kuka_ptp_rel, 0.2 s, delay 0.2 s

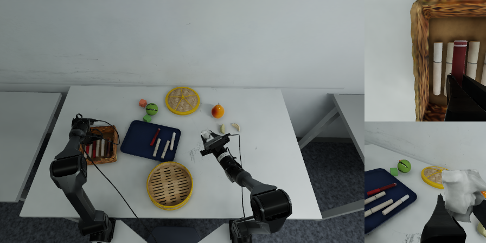R joints 14 87 -29 -16 -42 1, 377 -157 181, 87 43 -23, 47 -87 15, 43. L joints 15 112 -80 14 54 0, 385 444 71, 9 24 -97, 13 -97 -22, 13. Camera -103 -31 1045, 54 -1 -84, 1 -100 2

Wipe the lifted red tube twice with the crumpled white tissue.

R: GRIP(38.1)
L: PTP_REL {A1 0.35, A2 0.90, A3 0.61, A4 0.22, A5 -1.52, A6 -0.12}
L: GRIP(0.0)
